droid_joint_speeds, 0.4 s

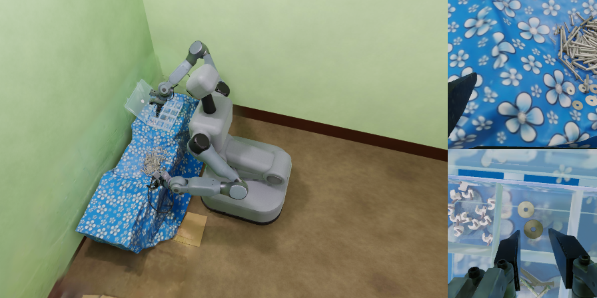R joints -127 -42 71 106 139 -26 35, 512 -226 84, 33 6 -94, 18 -98 0, 27. L joints 121 -71 -73 -136 -25 29 32, 303 335 119, 79 -21 -57, -28 -96 -3, 101. Camera -427 1140 1839, 17 -56 -81, -96 -29 0

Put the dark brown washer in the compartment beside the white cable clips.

[0.29, -0.17, 0.02, 0.21, 0.38, -0.05, 0.16, 0.74, 0.00, 0.00, 0.00, 0.00, 0.00, 0.00, 0.00, 0.00]
